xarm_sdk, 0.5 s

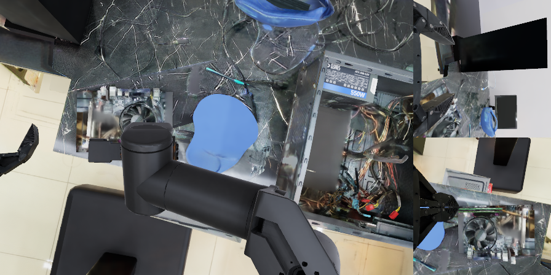R 360 -109 104, 0 0 -100, 98 21 0, 1. L 371 232 156, 96 -12 -25, -13 -99 -3, 108. Camera 357 -173 950, 7 -5 -100, 23 -97 7
right.set_servo_cartesian([360.4, -109.1, 104.3, 180.0, -0.2, 102.3])
right.set_gripper_position(11)
left.set_servo_cartesian([371.4, 232.2, 155.6, -174.1, -75.7, -13.3])
left.set_gripper_position(850)

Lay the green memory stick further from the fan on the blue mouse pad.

right.set_servo_cartesian([390.8, -147.9, 132.9, 184.8, 2.1, 117.0])
right.set_gripper_position(0)
